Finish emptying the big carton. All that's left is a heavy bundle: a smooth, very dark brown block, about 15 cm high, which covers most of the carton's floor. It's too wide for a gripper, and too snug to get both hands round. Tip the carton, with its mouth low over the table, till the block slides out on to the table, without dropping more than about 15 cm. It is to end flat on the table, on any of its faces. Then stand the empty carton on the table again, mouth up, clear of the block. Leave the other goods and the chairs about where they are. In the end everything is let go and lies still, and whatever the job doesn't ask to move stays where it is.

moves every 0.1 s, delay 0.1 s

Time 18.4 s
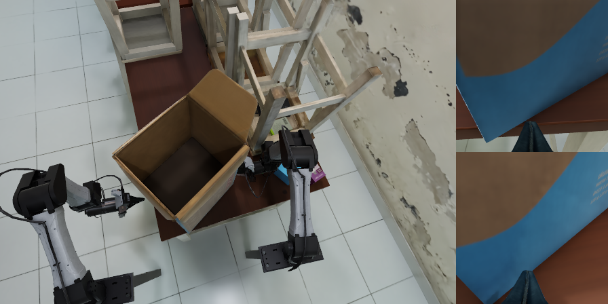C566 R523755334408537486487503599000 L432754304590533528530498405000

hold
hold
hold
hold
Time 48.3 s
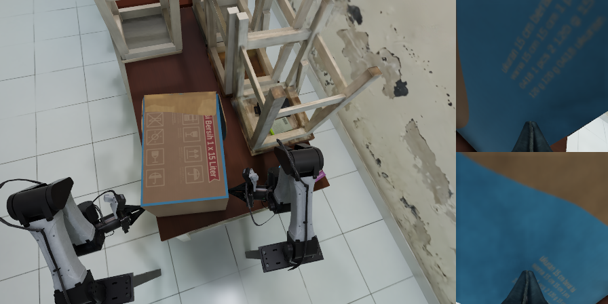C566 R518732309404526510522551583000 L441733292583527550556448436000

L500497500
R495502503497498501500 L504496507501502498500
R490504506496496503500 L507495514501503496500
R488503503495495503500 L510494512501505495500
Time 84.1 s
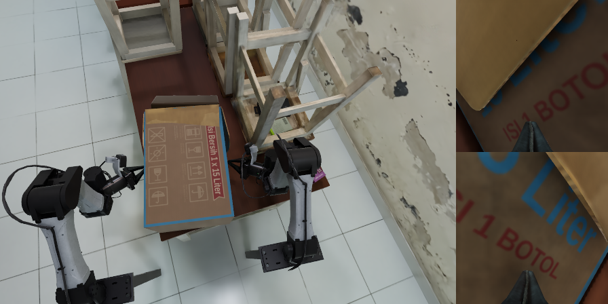C566 R518734342412529537546561565000 L436732333571529565566440454000

R498489512506502500500 L501495506504499501500
R499490508505501500500 L500498503
R500492506503501500500
R500494503
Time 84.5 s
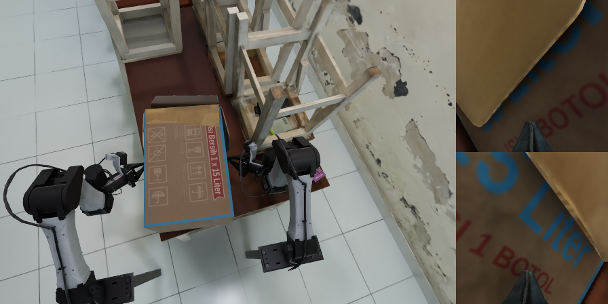C566 R517732344412528539548557566000 L436731335570527566567443453000

R500497501
hold
hold
hold
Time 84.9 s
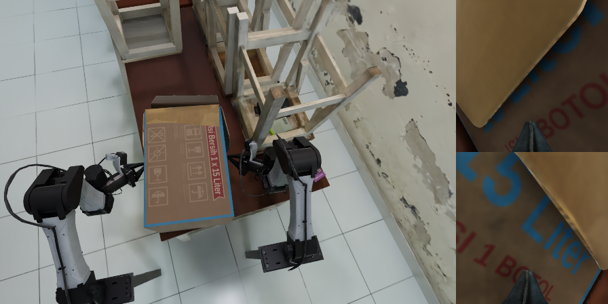C566 R517731345413527540548556567000 L436731334570527566567443453000

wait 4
R494496499501498501500 L505495502501502500500
R489491499502496501500 L510490504503503500500
R484490497503494502500 L516489502503506500500
R481490495503492502500 L520490500502508499500
R483491493502491503500 L520487497503509498500
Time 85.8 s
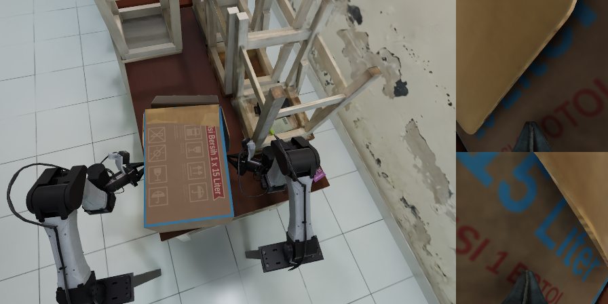C566 R514729344411526538546555570000 L440730335572526564565444450000

R483490489503490504500 L520485494504511497500
R479485486504487505500 L526481491505514497500
R476480482505484506500 L531476489507517496500
R473477478506482507500 L535473485507519496500
R471474473506480507500 L538469481508521495500
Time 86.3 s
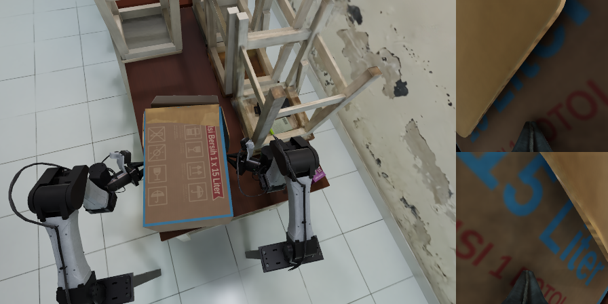C566 R514729345411526538546555570000 L440730336572526565566444450000

R472469470507479507500 L538464477509522495500
R472463466508478507500 L538458473510523496500
R474459463509477507500 L536452468511523496500
R476458461511477507500 L534447465513523497500
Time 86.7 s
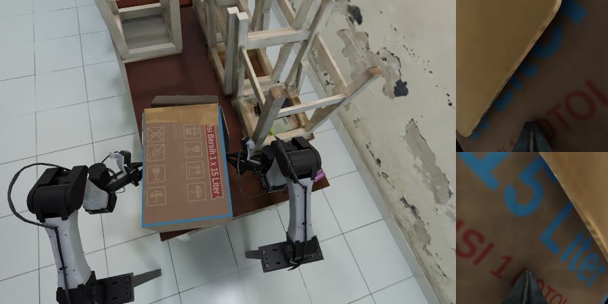C566 R514725344411525538545554571000 L440728334572526565566444449000

R478457460512477507500 L530444464515523498500
R481456458513477506500 L527443462516522499500
R481452462514478506500 L525439466517521500500
R482450467515480505500 L523436470519520500500
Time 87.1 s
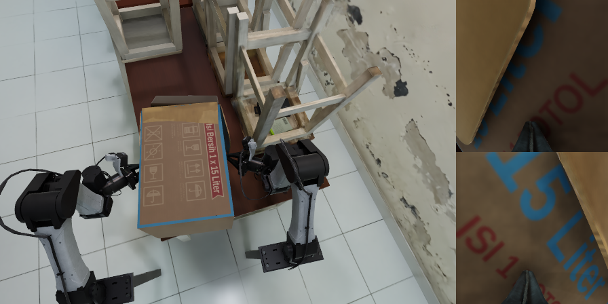C566 R513715339409521535541549577000 L440719329573524564565448445000

R477450482516483504500 L521434486521516502500
R474452494516486503500 L519434498521513503500
R469456508516490502500 L517436512521510504500
R464457520517493501500 L516437523521506506500
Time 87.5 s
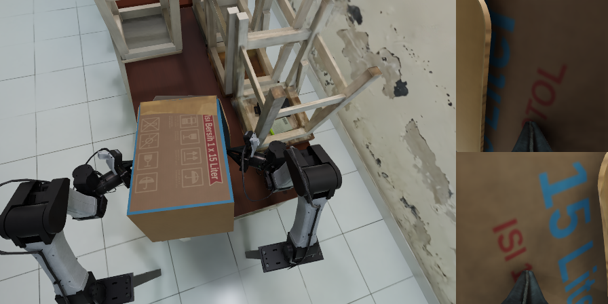C566 R512701342407514535538537585000 L439706331572518567568458439000

R462461525517495500500 L516440529521505507500
R462466526515497499500 L519443528520506507500
R466476517511496498500 L524453517516508506500
R468481511509496498500 L527458511514510506500
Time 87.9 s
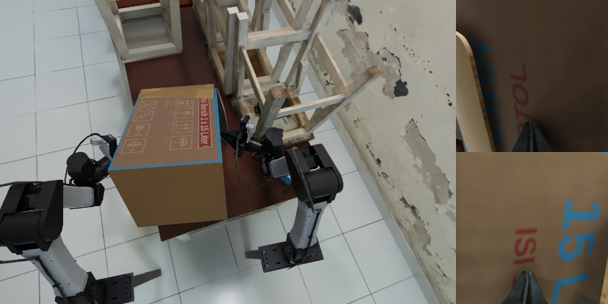C566 R507691355410509542543524587000 L434697344564514576576471442000

R468484508509495497500 L528460508513510506500
R469485501509493498500 L529460504513511506500
R471486496508491498500 L531460499513512505500
R477500475504486497500 L536468481512518505500
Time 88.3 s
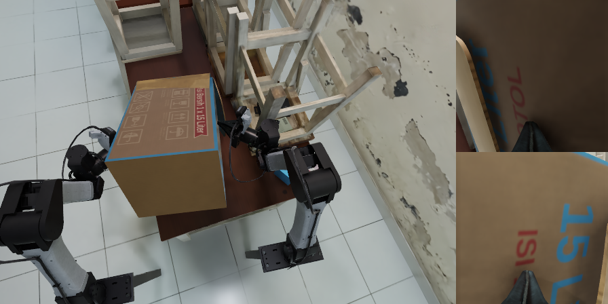C566 R505687361412508547547517586000 L432696349559515579580475445000

R480510458502482497500 L541475465511522504500
R486510444504479496500 L542474450513526506500
R490508434506476496500 L542473439514528506500
R487498445507477498500 L539465451516527505500
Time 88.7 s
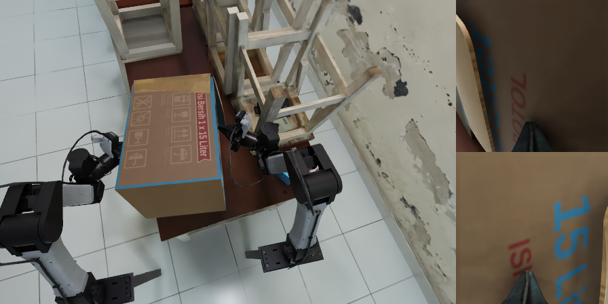C566 R506692354411514543545516588000 L434700341561521576579476443000

R484491459507479501500 L536460465517525503500
R486489455510478501500 L535461461519526504500
R491492443512476499500 L536465447520528506500
R492492442512476499500 L536466445519528506500
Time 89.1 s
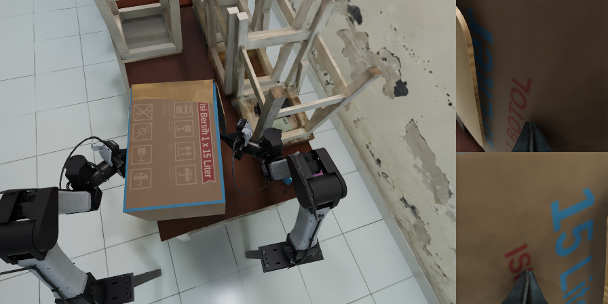C566 R508693348409514539541512591000 L435699336565520573576481438000

R494490440515475499500 L534465443522529507500
R496493439516474499500 L533465442524530508500
R495498442513475499500 L531469446522529507500
R496501441513476499500 L530474444522528507500
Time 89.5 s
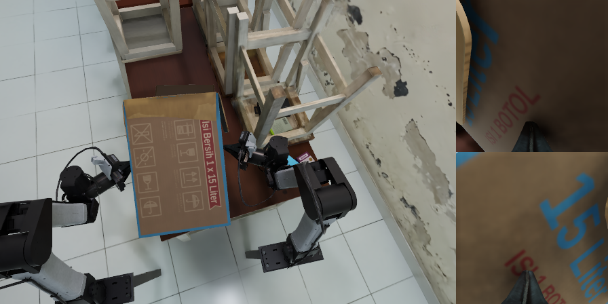C566 R510691335406514530530498595000 L438697322572519567569494427000

R498504438513476498500 L529480441521527507500
R497505443510478499500 L528483446517525505500
R498506443511478498500 L528486444517525506500
R499510442511478497500 L527491442516524507500
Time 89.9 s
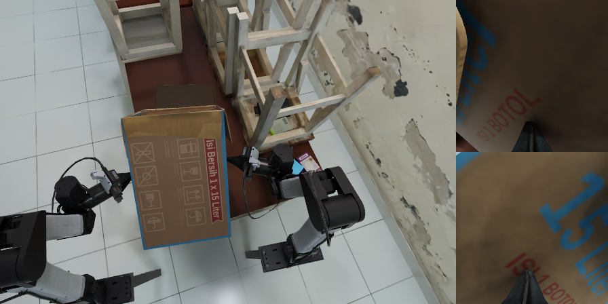C566 R512691325404514523521484596000 L439695313576518562562509422000

R501517437510478496500 L528497436514525508500
R502523436506478495500 L528504434511525507500
R501525448500482496500 L526507445506523503500
R501528450496483496500 L526512447502522501500
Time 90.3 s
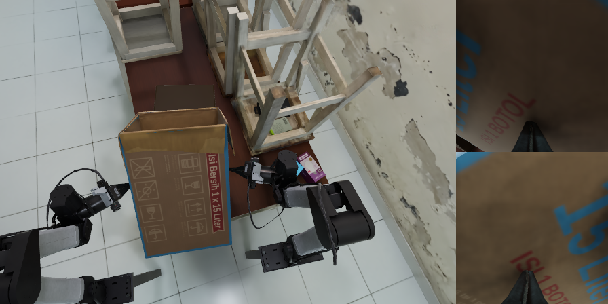C566 R514690315402515516510462592000 L441693304579518559552532420000

R501530452494484497500 L525515447499521499500
R500527455491485498500 L524513450496519498500
R500524457490486498500 L524513451494517496500
R500500500500500500500 L500500500500500500500
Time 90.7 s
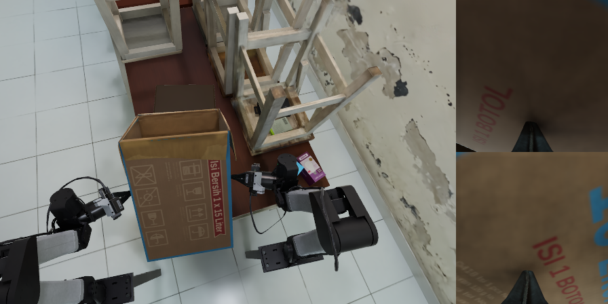C566 R515693312403517514505457590000 L443696298582520553543538418000

R500500500500500500500 L500500500500500500500
hold
R500502499 L502499497
R500503499497500500500 L502499497
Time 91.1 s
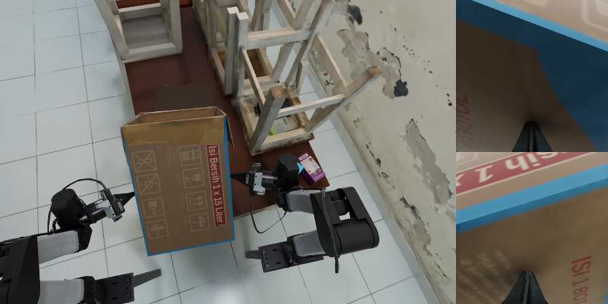C566 R515692312402517514505455589000 L442697298582520553543539419000

R500503498497500500500 L502499497
R500503498497500500500 L503499496
R500503498 L503499496
R500503498 L502499496
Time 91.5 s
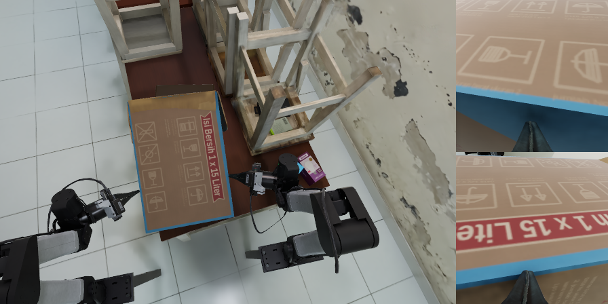C566 R515692312402517514506456589000 L443697299582521554544539419000

R500503498 L502499496
R500503498 L502499496
R500503498 L501499497
R500503498 L501499497
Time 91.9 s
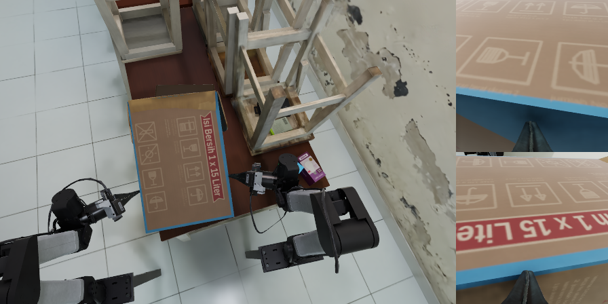C566 R515692312402517514506456590000 L443697298582520553543538418000

R500503498 L501499498
R500503499
R500503499
R500503499
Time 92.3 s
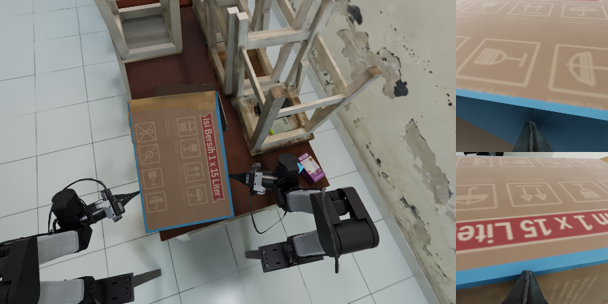C566 R515692312402517514506456590000 L443696298583520552543537418000

R500502499
hold
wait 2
R500503505496502500500 L498502503497498499500
R501505509493504500500 L496503507495496498500
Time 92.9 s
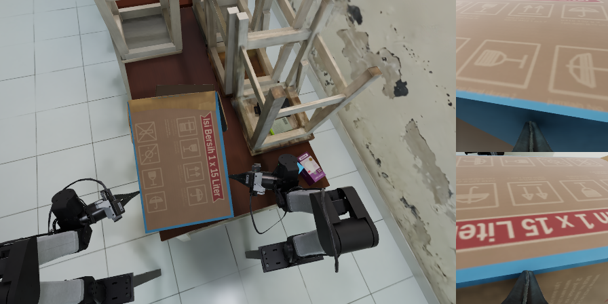C566 R515693312402517514506457590000 L443696298583520552543538418000

R501508519488508500500 L492506517490491495500
R502507529486512500500 L488509526485487493500
R501506539484515501500 L484512536483484492500
R501504546485517502500 L483511542484483492500
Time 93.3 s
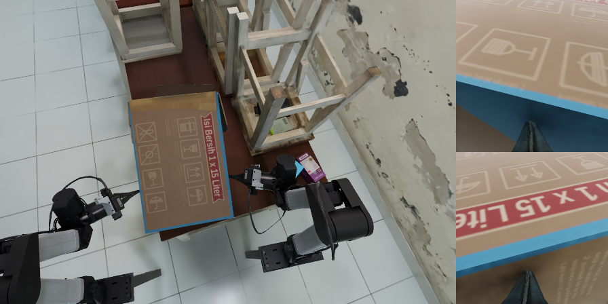C566 R516698314404521517511472595000 L442698300581522554549526417000

R500505549484518503500 L482510546485482491500
R499505550484518503500 L483511547485482490500
R497505552484518505500 L483512548485481489500
R496504553485518505500 L483512549485481488500
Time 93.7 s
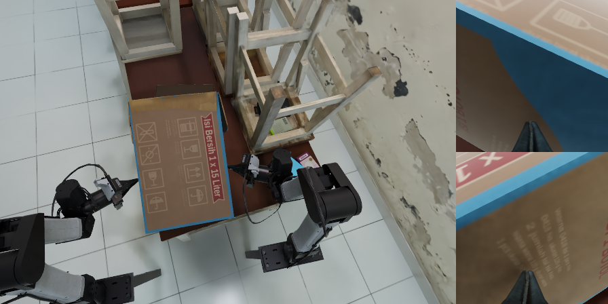C566 R515704327407525528528496596000 L438702312575525562563505422000

R496505552485518506500 L484512549486481488500
R496504552485518507500 L485511549486481487500
R495504550486518508500 L486511547487481487500
R495503546487517508500 L487511543489482487500
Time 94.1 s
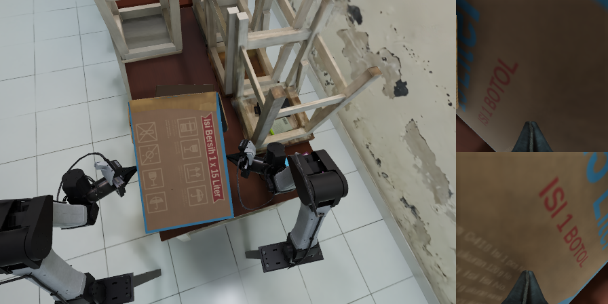C566 R513710339411528537542517589000 L436706325569527568572485433000

R496499538491514507500 L488509535492484489500
R497495534493512507500 L490508531493486490500
R498494531495511507500 L491505528495487491500
R497494529496510506500 L492504527497488492500
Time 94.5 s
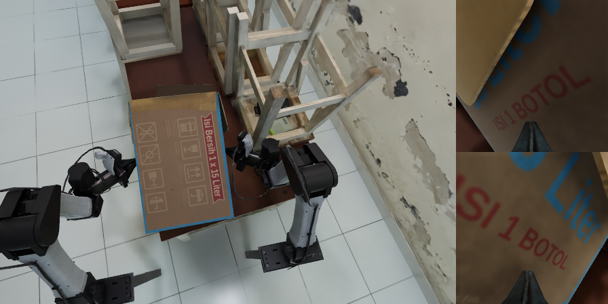C566 R512713346414529542550532580000 L435709332564527572576470443000

R497494526498509505500 L492505524498489494500
R498493524500508505500 L492505521498490495500
R499491521502506504500 L492503518500492497500
R499491520502506504500 L492502518500492497500
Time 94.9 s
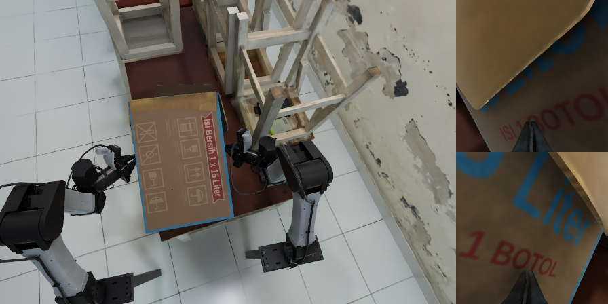C566 R511715350416530545554540574000 L434710336562527574578463449000

R498490521502506504500 L493504518500492496500
R497490522502506504500 L494505519499492495500
R498491520502506503500 L494505517500492496500
R500490518504505503500 L493503514501493498500
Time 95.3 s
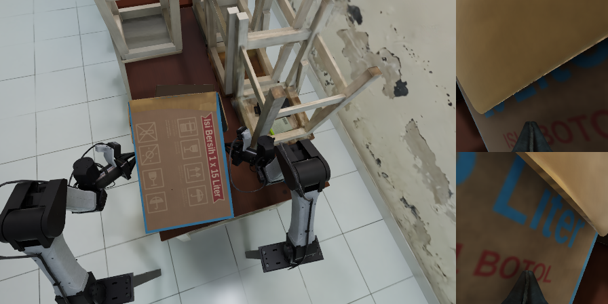C566 R510716352417530547555544570000 L434711338560527575577457453000

R500490515505504502500 L493502512503494499500
R501489515506503502500 L493501511504495500500
R500488515507502501500 L493501511504495501500
R500487514507502501500 L493501511504495501500
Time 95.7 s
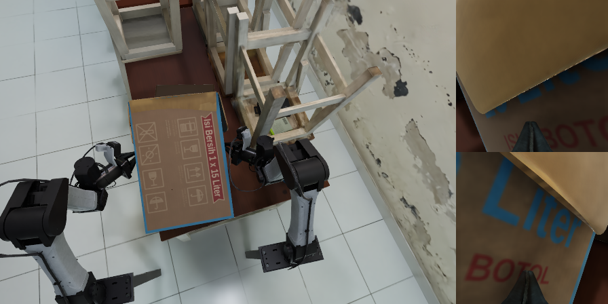C566 R510716353417529548556546569000 L434711339559527576578456455000

R501489512506502501500 L495500509503496501500
R502494507504501500500 L497499506503498501500
R502497504 L498498504
R502499502 L499498502
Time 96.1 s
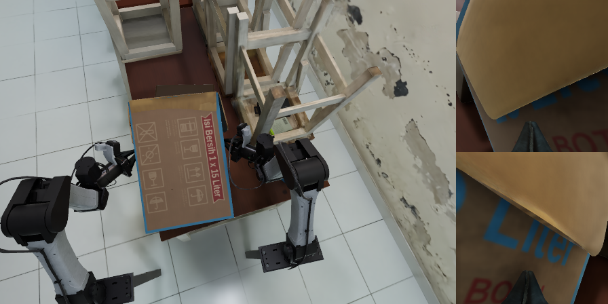C566 R510713355417526550556543571000 L432711341556525579580458456000

L500500500
hold
hold
hold
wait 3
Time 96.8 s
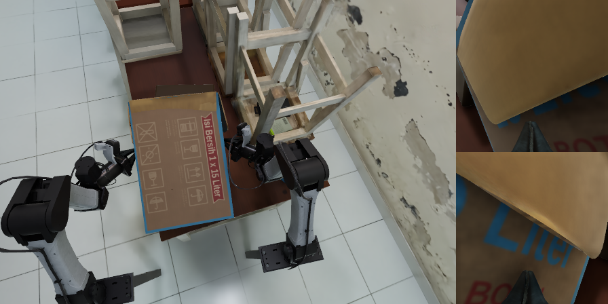C566 R510713355417526550556543571000 L432711342556525579580459456000

hold
hold
R498495502502500501500 L505500502
R496489503504499501500 L509498505501502500500
R491487501504497502500 L515495504502504500500
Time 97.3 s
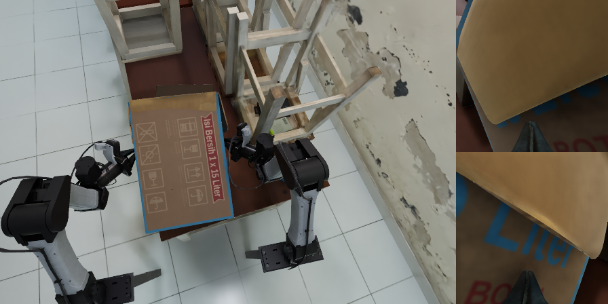C566 R510713355417526550556542571000 L433711342557525578579459455000

R486485499505495502500 L518493504503506499500
R483483494505493503500 L519492500503507499500
R479482489505490504500 L520489497504509498500
R475478485506487505500 L525485495505512498500
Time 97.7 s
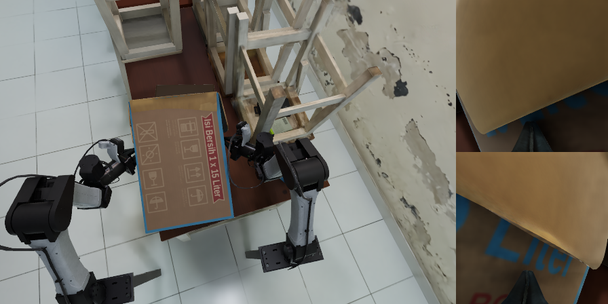C566 R509712356417525550556541572000 L436710343559524577578459453000

R471474481507485506500 L531481493506515497500
R471472478508484506500 L533479490507516497500
R470469475509482506500 L534476488508517498500
R473463469512481506500 L534470481511518499500
R475456463514479506500 L534464474513520500500
R479450453516476507500 L534457464516523501500
R481443447518473507500 L533451457518526501500
R480447454517475508500 L532454464516524501500
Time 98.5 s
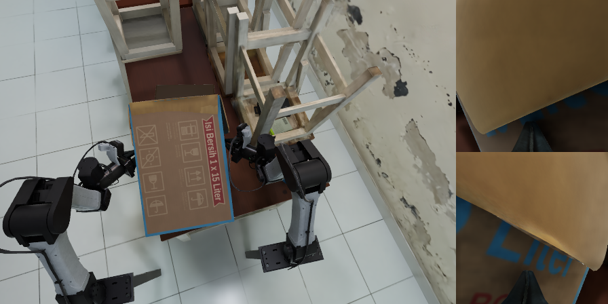C566 R510709352416524548553537576000 L437707338561522576577463448000

R482447451519473507500 L531454460517526502500
R485449446520471505500 L530454455518527504500
R489449437523468504500 L530453445521530507500
R491449433525466503500 L528455441523531509500
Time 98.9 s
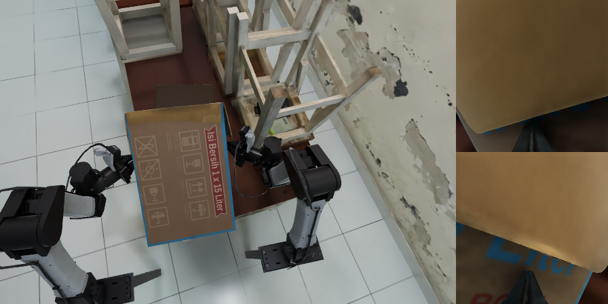C566 R511700344410517541544526586000 L438699330569516571572472436000

R491459438523469502500 L527463447521529508500
R491469443519472501500 L525473452518526507500
R491477448516474501500 L523481457515524506500
R492481449514475501500 L522483458514522506500
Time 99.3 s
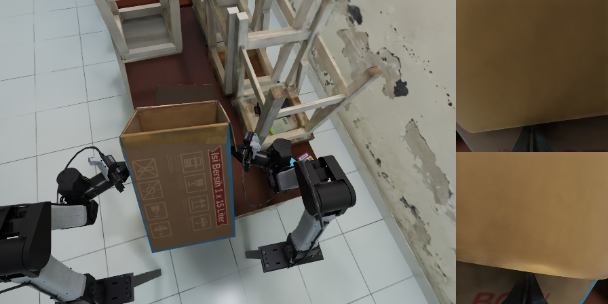C566 R513692336406512531532507595000 L440691321577512562563491423000

R492481450514477501500 L521483459514521507500
R492481451515478500500 L521483461515519507500
R492481453516479500500 L520484462515518507500
R493483455515480500500 L520485462515518506500
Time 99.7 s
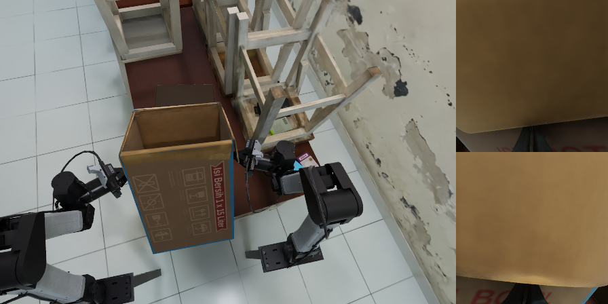C566 R514689330404511525524492597000 L441688315580511558558505419000

R494486455514481500500 L519486462515518506500
R494488457512481500500 L518486464514518506500
R493489459511482500500 L518485467514517506500
R493490461509482500500 L517485469513516505500
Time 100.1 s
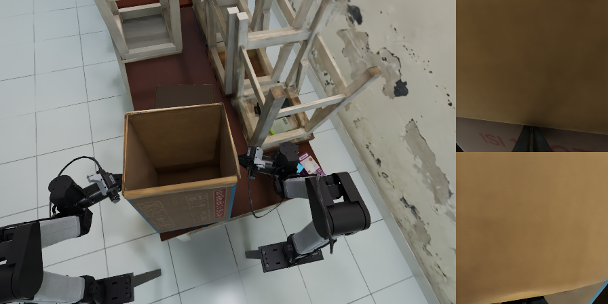C566 R514686326403511521518476595000 L442687310583512555552519417000

R493493462506483501500 L517487471511515504500
R494495462506483501500 L516488471511515504500
R495495462508484500500 L516488470512515504500
R495494463507484501500 L515487471512515503500
